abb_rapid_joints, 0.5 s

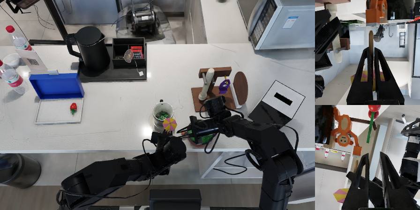R joints 22 118 -66 6 52 110, 319 -56 104, -4 84 -54, -96 -19 -22, 14. L joints -61 117 -61 -22 43 157, 327 -11 141, 88 -17 -45, 21 98 4, 5. Camera 2 28 918, 48 1 -88, 1 -100 0
T_ROB_R: MoveAbsJ [22.3,118.5,-66.4,6.5,51.5,109.7], vmax, fine, tool0;
T_ROB_R: g_MoveTo 14.4;
T_ROB_L: MoveAbsJ [-60.6,116.7,-61.0,-21.6,42.8,157.4], vmax, fine, tool0;
T_ROB_L: g_MoveTo 4.5;

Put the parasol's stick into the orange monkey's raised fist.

T_ROB_R: g_MoveTo 14.5;
T_ROB_L: MoveAbsJ [-60.1,116.6,-61.5,-20.9,42.4,157.1], vmax, fine, tool0;
T_ROB_L: g_MoveTo 0.0;
